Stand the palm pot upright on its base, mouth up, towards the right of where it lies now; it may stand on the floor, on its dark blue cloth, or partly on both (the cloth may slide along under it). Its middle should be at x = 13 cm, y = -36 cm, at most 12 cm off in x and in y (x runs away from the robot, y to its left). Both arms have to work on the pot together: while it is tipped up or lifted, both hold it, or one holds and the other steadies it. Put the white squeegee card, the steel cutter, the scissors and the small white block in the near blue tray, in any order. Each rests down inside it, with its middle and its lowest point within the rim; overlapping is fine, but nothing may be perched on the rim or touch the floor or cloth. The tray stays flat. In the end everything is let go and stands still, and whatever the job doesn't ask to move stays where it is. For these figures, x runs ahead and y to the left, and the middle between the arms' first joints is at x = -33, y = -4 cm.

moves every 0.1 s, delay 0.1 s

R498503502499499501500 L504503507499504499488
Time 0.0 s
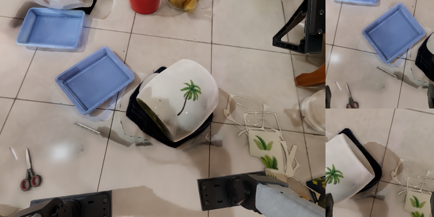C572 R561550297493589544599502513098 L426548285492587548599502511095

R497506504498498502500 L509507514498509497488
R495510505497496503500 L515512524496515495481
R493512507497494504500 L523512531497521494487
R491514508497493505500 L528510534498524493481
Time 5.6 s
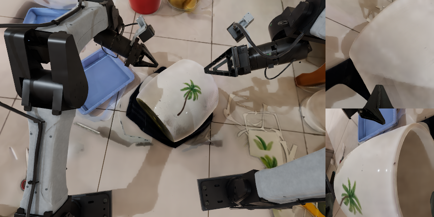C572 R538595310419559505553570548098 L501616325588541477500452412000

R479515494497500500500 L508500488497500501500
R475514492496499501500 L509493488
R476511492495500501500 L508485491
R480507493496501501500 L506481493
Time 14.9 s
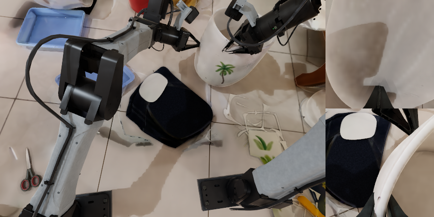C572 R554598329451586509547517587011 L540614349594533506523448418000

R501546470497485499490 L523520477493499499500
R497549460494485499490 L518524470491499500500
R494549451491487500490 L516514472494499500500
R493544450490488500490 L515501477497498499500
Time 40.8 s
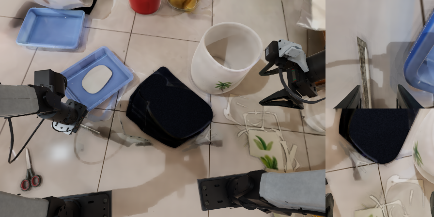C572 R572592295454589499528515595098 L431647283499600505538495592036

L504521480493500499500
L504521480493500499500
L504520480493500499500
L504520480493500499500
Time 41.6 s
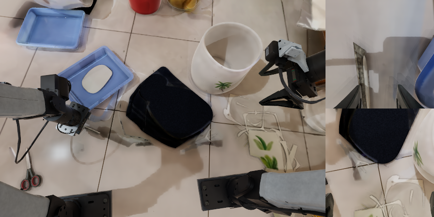C572 R572592295454589499528515595098 L431654282499600505538496592036

L504518481494500499500
L504518482494500499500
L500500500500500500500
hold
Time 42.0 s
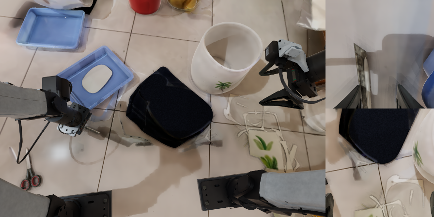C572 R572592295454589499528515595098 L431654282499600505538496592036

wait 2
L500500500500500500464
L500500500500500500464
L500500499500500500488
hold
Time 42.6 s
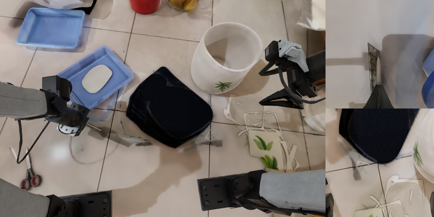C572 R572592295454589499528515595098 L431654282499600505538496592000

hold
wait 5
L500500499500500500534
L500500499500500500534
L500500499500500500520
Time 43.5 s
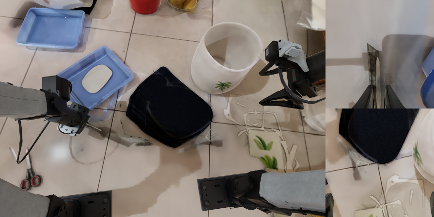C572 R572592295454589499528515595098 L431654282499600505538495592033

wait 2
L500501498
L501496495498500500500
L501491493
L502485490497500499500
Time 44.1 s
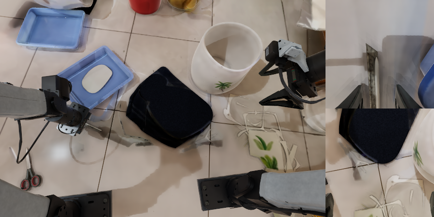C572 R572592295454589499528515595098 L431653282499600505538495592034

L503482488496499499500
L503482487495499499500
L502483488496499499500
L502487491497499500500
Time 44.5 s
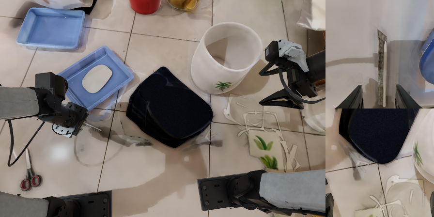C572 R572592295454589499528515595098 L432646279500600501538499593034

L501489493
L501495494
L501499495
L501502494497500499500
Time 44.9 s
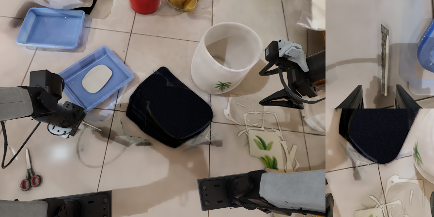C572 R572592295454589499528515595098 L432643279500600502537498593034

L501502494497500499500
L501502494497500499500
L501502495
L501502496
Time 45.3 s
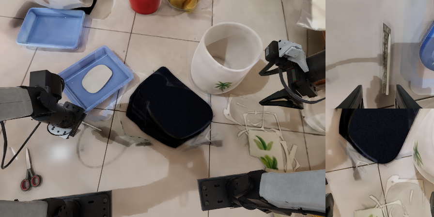C572 R572592295454589499528515595098 L432643278500600501537499593034

L500502497
L500502498
L500502498
L501502499
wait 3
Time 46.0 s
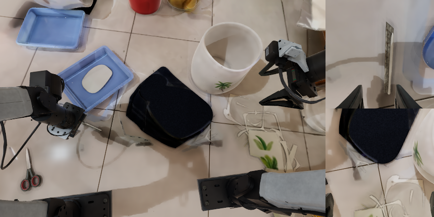C572 R572592295454589499528515595098 L432643277500600500537500593034

hold
hold
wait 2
L501502502
L501505502
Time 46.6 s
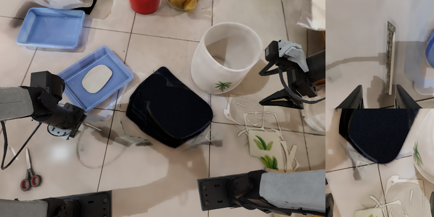C572 R572592295454589499528515595098 L432644277500600499537501593034

L502507503
L502508505
L502508506
L502507506
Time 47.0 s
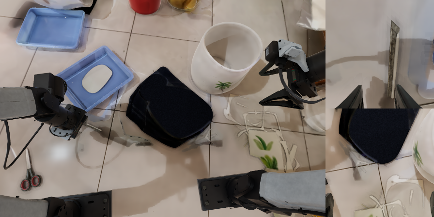C572 R572592295454589499528515595098 L432647276501600497537502593034

L502507507501501501500
L503507507
L503507508
L503505509
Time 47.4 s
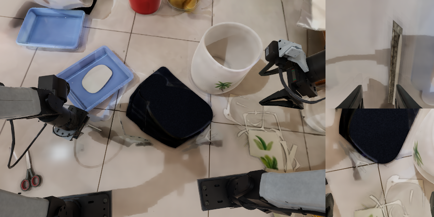C572 R572592295454589499528515595098 L433650276501600496537503593034

L502505509
L502506509
L502507509
L502507508
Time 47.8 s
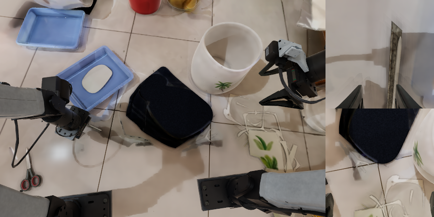C572 R572592295454589499528515595098 L433652277501600496537503593034

L502507508
L501507508
L502507507
L502507508
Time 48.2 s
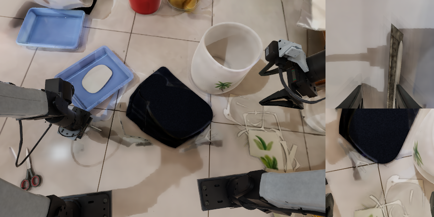C572 R572592295454589499528515595098 L433654277501600497537503593034

L500500500500500500500
L500500500
L500499501
L501499502
L501499502501501500467
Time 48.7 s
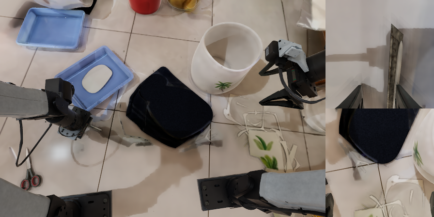C572 R572592295454589499528515595098 L433654277501600497537503593034

L501500502501501500467
L501500501501501500488
hold
hold
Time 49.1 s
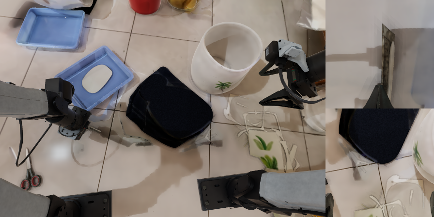C572 R572592295454589499528515595098 L433654277501600497537502593000

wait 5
L500500500500500500534
L500499500500500500534
L500499501500500500520
hold
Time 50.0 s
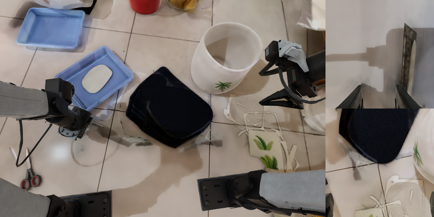C572 R572592295454589499528515595098 L433654277501600497537503593034

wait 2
L500495501
L500490502
L499483505502500501500
L499476510504500501500
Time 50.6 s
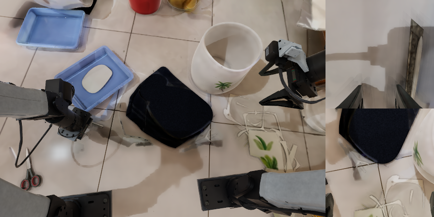C572 R572592295454589499528515595098 L434653275501600495537504593034

L499474512505500502500
L499475512505500502500
L499479513504500502500
L498482513504500501500
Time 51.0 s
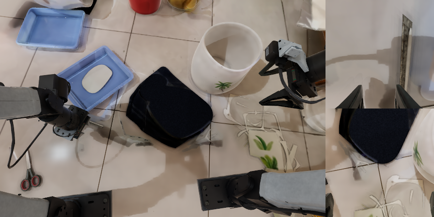C572 R572592295454589499528515595098 L434646276501600496537503593034

L498487513504500501500
L498490513504500502500
L498492513504500502500
L498493512504500501500
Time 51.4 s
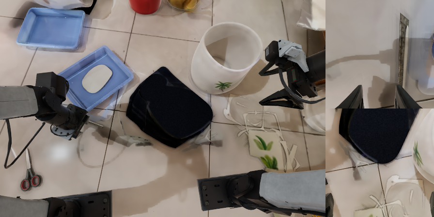C572 R572592295454589499528515595098 L434645276501600496538503593034

L498493512504500501500
L498493512504500501500
L498494511503500501500
L499496506
L499498502
